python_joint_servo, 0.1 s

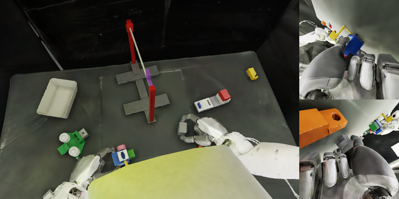R joints 62 -62 -23 102 -77 -46 -5, 365 -145 25, 21 68 -71, -96 29 0, 58, tips -57 -62 201, -53 -131 201, -27 -77 97, -7 -79 92, 11 -86 82. L joints 56 -68 -26 110 -83 -49 -4, 289 144 31, 15 -69 -71, 98 21 0, 41, tips -51 68 197, -52 123 197, -27 78 98, -5 80 94, 13 86 84. Camera 171 32 800, 41 -7 -91, -17 -99 0
right.servo_j([1.075, -1.082, -0.406, 1.779, -1.348, -0.803, -0.093])
right.gripper.move(0.058)
right.move_thumb(-0.057, -0.062, 0.201)
right.move_index(-0.053, -0.131, 0.201)
right.move_middle(-0.027, -0.077, 0.097)
right.move_ring(-0.007, -0.079, 0.092)
right.move_little(0.011, -0.086, 0.082)
left.servo_j([0.982, -1.195, -0.445, 1.925, -1.456, -0.852, -0.069])
left.gripper.move(0.041)
left.move_thumb(-0.051, 0.068, 0.197)
left.move_index(-0.052, 0.123, 0.197)
left.move_middle(-0.027, 0.078, 0.098)
left.move_ring(-0.005, 0.080, 0.094)
left.move_little(0.013, 0.086, 0.084)

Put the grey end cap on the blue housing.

right.servo_j([1.070, -1.071, -0.405, 1.770, -1.348, -0.808, -0.095])
right.gripper.move(0.015)
right.move_thumb(-0.053, -0.071, 0.200)
right.move_index(-0.049, -0.122, 0.200)
left.gripper.move(0.000)
left.move_index(-0.052, 0.122, 0.197)
left.move_ring(-0.005, 0.079, 0.094)
